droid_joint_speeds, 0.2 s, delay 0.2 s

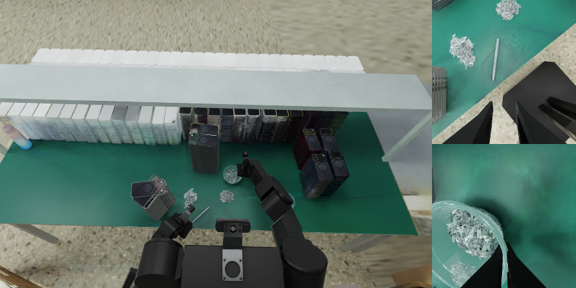R joints -51 1 50 -19 -58 -3 54, 580 -100 47, 14 24 -96, 8 -97 -23, 4. L joints -18 -24 -7 127 26 -18 -74, 245 173 192, 40 -31 -86, -63 -78 -1, 27. Camera -108 48 1356, 57 0 -82, 2 -100 1

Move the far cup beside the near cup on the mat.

[0.18, 0.45, -0.14, -0.55, -0.06, -0.26, 0.15, 1.00, 0.00, 0.00, 0.00, 0.00, 0.00, 0.00, 0.00, 0.72]
